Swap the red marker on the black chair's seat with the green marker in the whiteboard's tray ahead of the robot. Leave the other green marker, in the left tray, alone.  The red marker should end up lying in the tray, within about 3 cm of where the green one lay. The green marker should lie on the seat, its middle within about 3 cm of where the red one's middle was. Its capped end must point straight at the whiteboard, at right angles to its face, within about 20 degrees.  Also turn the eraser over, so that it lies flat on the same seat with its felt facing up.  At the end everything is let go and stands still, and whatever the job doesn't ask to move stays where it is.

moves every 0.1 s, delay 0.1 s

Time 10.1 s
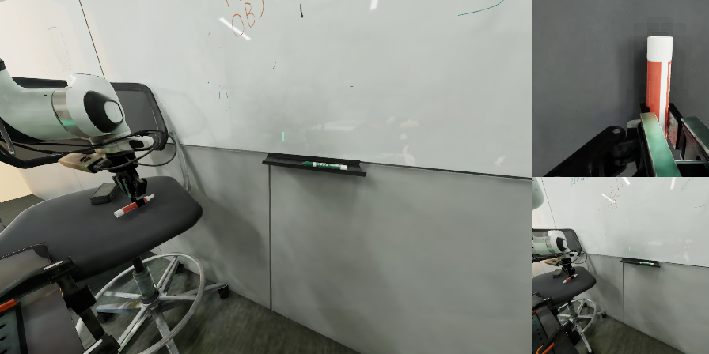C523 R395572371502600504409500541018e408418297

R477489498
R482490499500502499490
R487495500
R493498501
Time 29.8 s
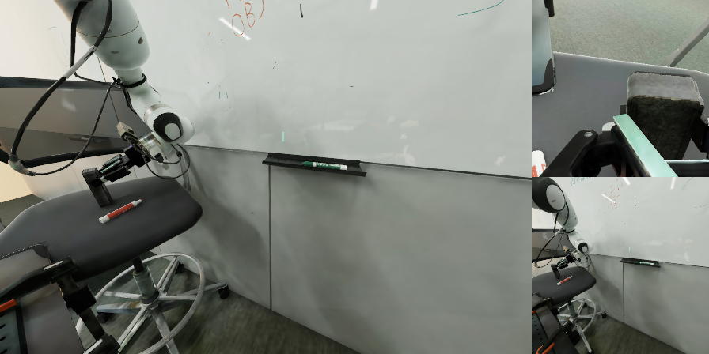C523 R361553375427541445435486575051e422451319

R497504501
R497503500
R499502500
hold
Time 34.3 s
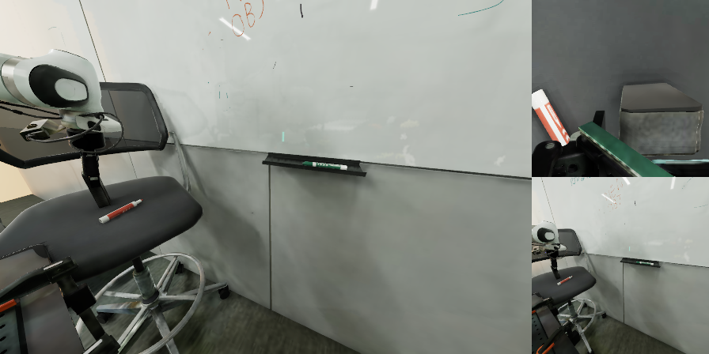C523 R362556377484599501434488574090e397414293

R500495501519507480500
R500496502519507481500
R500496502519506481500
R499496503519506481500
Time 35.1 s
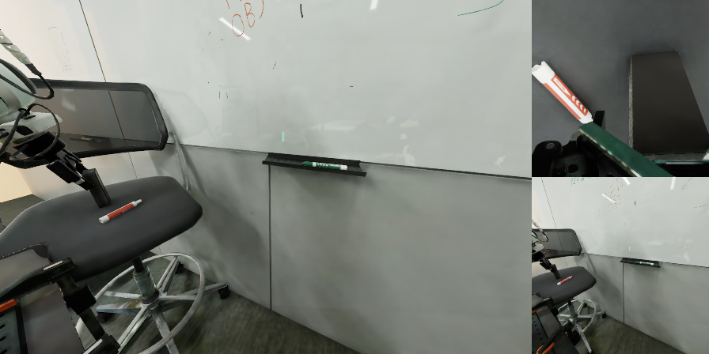C523 R362555374526590536434489574090e381412284

R501497516521506478500
R500497519516505484500
R498498520512503490500
R499498520507502494500
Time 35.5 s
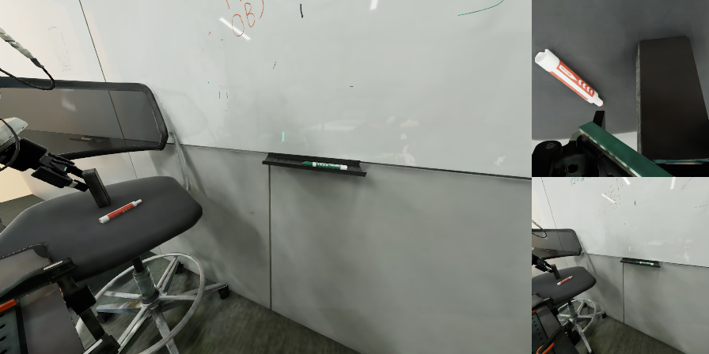C523 R363555373543577547435490575090e374413282

R501497520505502496500
R501496519505502497500
R500496517504502498500
R498498513504501498500
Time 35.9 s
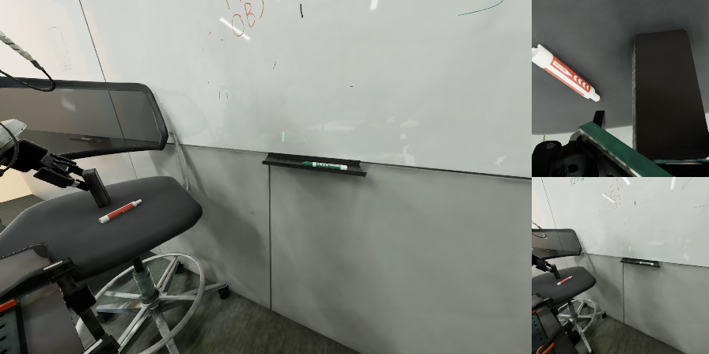C523 R363554375545575549436489576090e372414283

R497500508
R498502504
R499502501
hold
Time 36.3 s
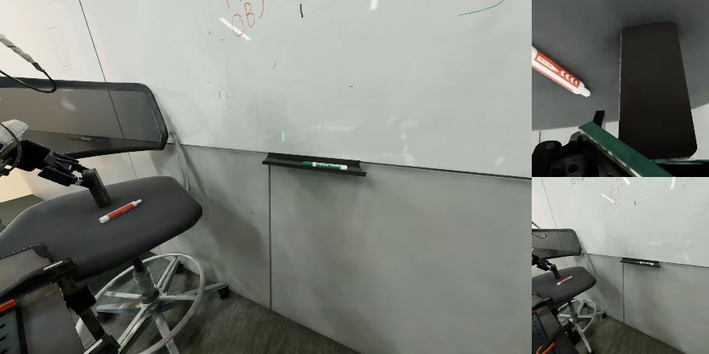C523 R363554378547572551436488576090e370415284

R502499499
R501498499
R501498498
R500498498
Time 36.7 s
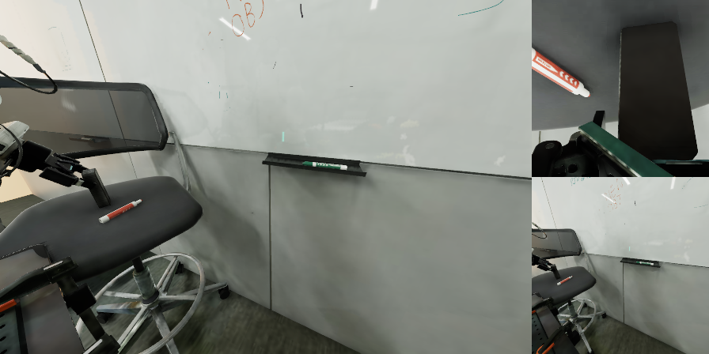C523 R363555379547572551436488576090e370415284

R500498498
R500498498
R500498498
R500498498
R500499498499500501460
R500499498499500500460
R501500497499500500460
R501501497499500500460
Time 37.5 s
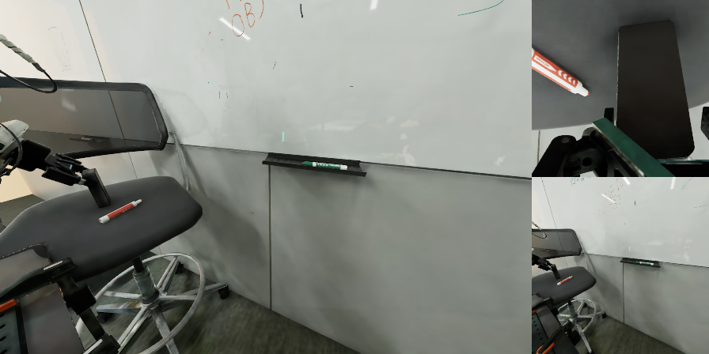C523 R363554379547572551436488576071e370415284

R501501497499500500460
R500501498499500500460
R500500499499500500460
R500501500499500500460
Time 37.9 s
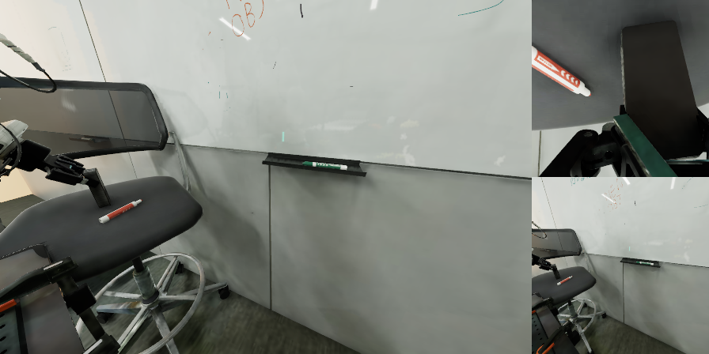C523 R363554378547572551436488576051e370415284

R500501500499500500460
hold
hold
hold
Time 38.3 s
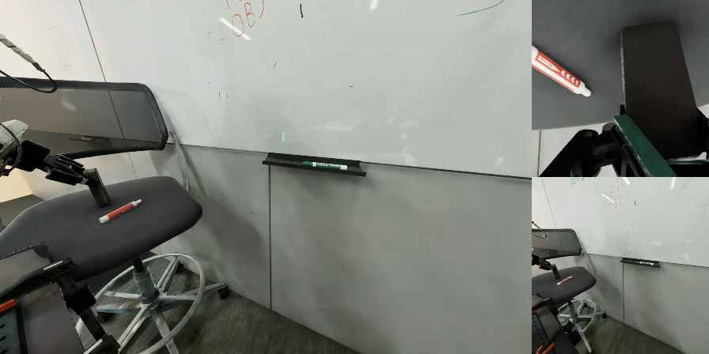C523 R363554378547572551436488576051e370415284

hold
R500493501497500503490
R500486501494499506490
R500486502489498511490
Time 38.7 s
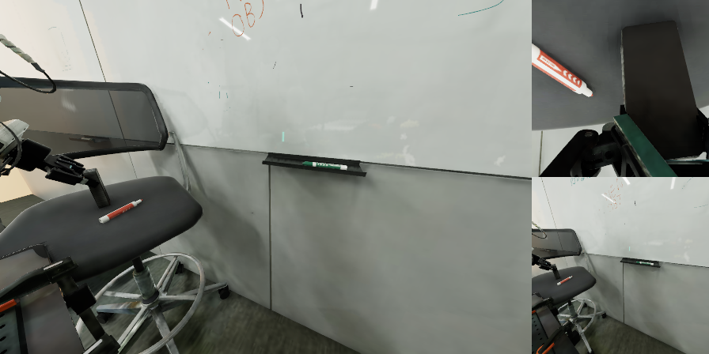C523 R363554378546574549436489576051e372414284

R501488502486497516490
R503494501483497519490
R504498500482496520490
R502502500482496520490
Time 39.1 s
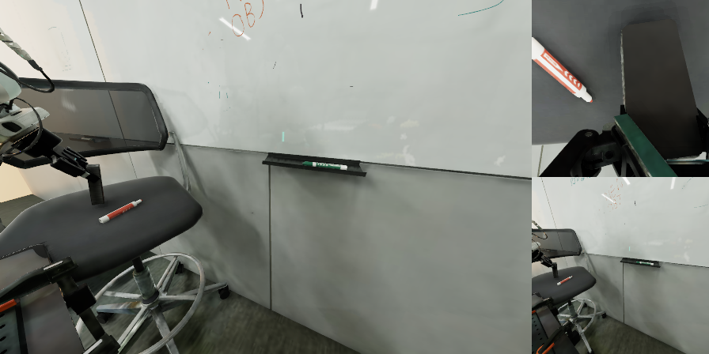C523 R364551379534586538437491577051e379412283

R500505499482496520490
R499508499482497520490
R498510500483497520490
R499512502483497519490
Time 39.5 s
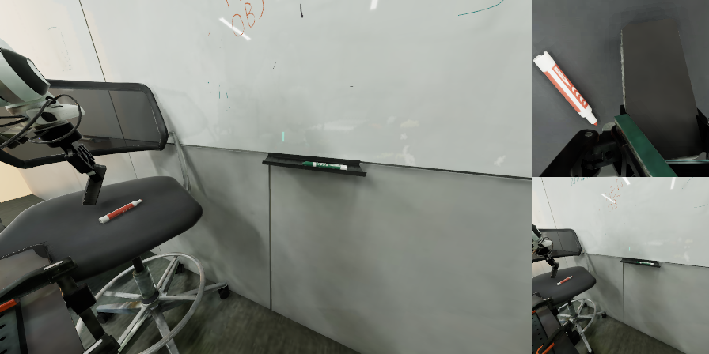C523 R365552378513597519437493577051e386411285

R499513505483497519490
R499517506481497518490
R498521507480498518490
R497525508479498519490
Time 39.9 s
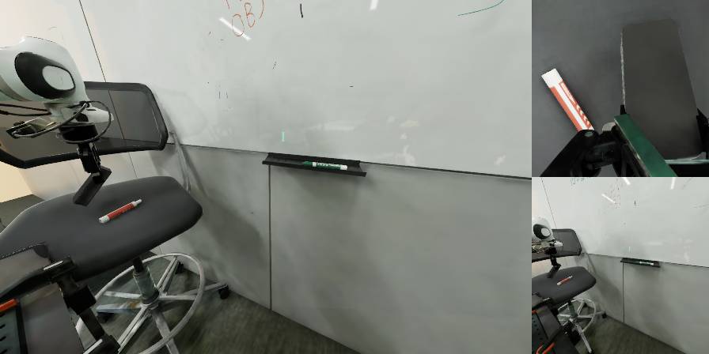C523 R366553377493600503436493576051e392412289

R496527509479499519490
R496529510479499519490
R496530511479499520490
R496532511478500520490
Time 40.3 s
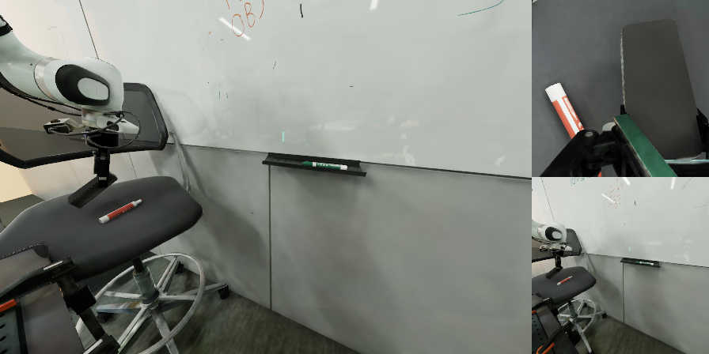C523 R367557377474595483435495576051e398419298

R496533511478500520490
R496533511478500519490
R496533511480501518490
R496528511484501513490
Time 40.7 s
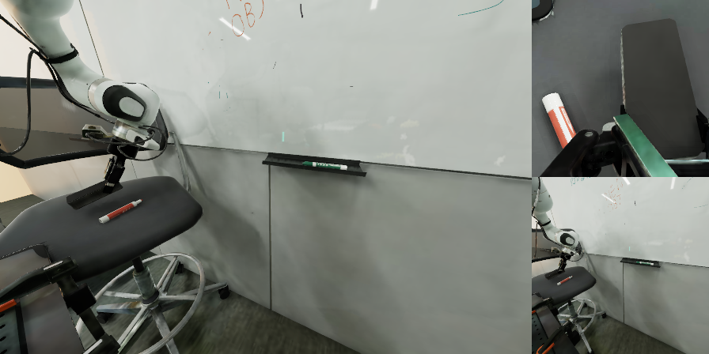C523 R367563378456583465435497576051e405430309

R496526510488501509490
R496523507490501506490
R496520505492500504490
R497517503493501502490
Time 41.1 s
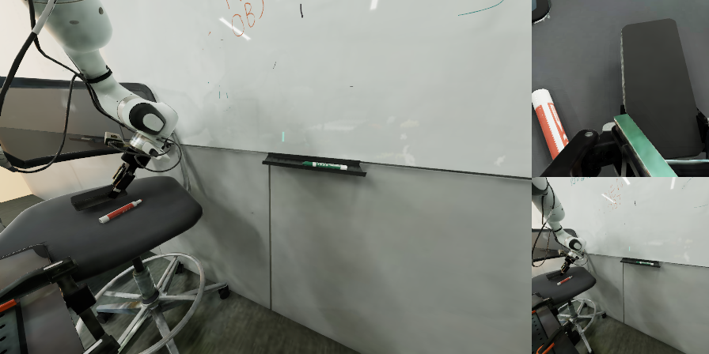C523 R367568380448574458435497576051e410440316

R498517502494501501490
R499518501495501500490
R499519500496501500490
R500517499496501499490
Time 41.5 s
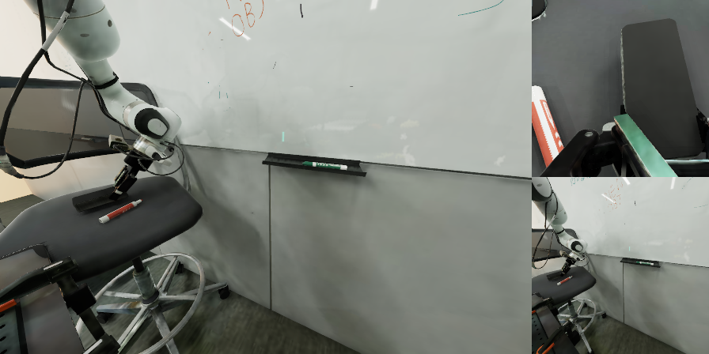C523 R366570381446572456435497576051e410444318

R500515499496501499490
R500513499496501499490
R500511499496501499490
R500511499496501499490
